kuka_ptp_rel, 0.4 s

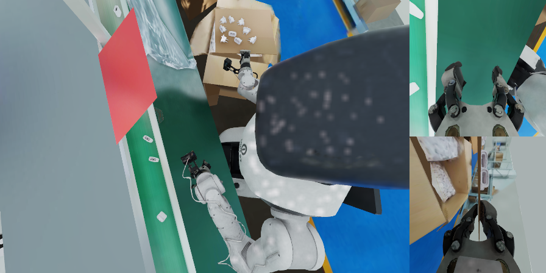R joints -123 -98 125 -115 -156 9 50, 73 -621 151, 6 -98 -18, 2 -18 98, 3. L joints 73 -55 -45 -129 59 3 -80, 281 69 140, 26 -34 -91, -80 -60 0, 63. Camera 246 52 1007, 2 -16 -99, -100 -9 0

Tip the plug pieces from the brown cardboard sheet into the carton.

R: PTP_REL {A1 0.56, A2 2.77, A3 1.59, A4 -2.62, A5 6.47, A6 -6.55, A7 4.90}
R: GRIP(0.2)
L: GRIP(63.9)
